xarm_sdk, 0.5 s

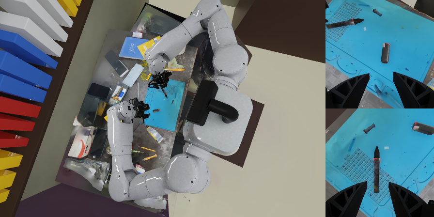R 262 -155 58, -21 17 -96, 63 78 0, 36. L 275 23 64, -30 -32 -90, -67 74 -3, 48. Camera 126 130 1091, 6 -15 -99, -92 -40 0
right.set_servo_cartesian([261.6, -154.9, 58.3, -179.9, -15.9, 140.8])
right.set_gripper_position(339)
left.set_servo_cartesian([274.5, 23.2, 63.6, -177.8, -25.9, -138.9])
left.set_gripper_position(455)

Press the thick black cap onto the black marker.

right.set_servo_cartesian([261.9, -154.7, 58.6, -179.9, -15.9, 140.7])
right.set_gripper_position(335)
left.set_servo_cartesian([271.1, 16.5, 61.0, -178.9, -24.8, -141.6])
left.set_gripper_position(450)
